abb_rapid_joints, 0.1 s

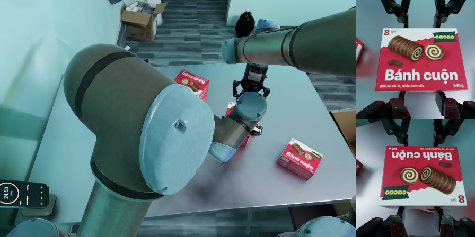R joints -78 -123 -95 -74 102 30, 540 -259 108, -40 14 -91, 33 95 0, 48. L joints -133 -124 -109 -15 100 -201, 429 -218 104, 39 -13 -91, -33 -94 0, 48. Camera -111 8 884, 61 -1 -79, 0 -100 0
T_ROB_R: MoveAbsJ [-77.5,-123.1,-95.3,-73.6,102.1,30.0], vmax, fine, tool0;
T_ROB_R: g_MoveTo 48.4;
T_ROB_L: MoveAbsJ [-132.9,-124.3,-109.0,-14.7,100.0,-200.8], vmax, fine, tool0;
T_ROB_L: g_MoveTo 48.0;

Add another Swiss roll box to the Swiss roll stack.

T_ROB_R: MoveAbsJ [-77.4,-121.8,-94.7,-75.5,102.2,30.1], vmax, fine, tool0;
T_ROB_R: g_MoveTo 48.6;
T_ROB_L: MoveAbsJ [-132.8,-122.4,-108.7,-16.6,100.0,-200.8], vmax, fine, tool0;
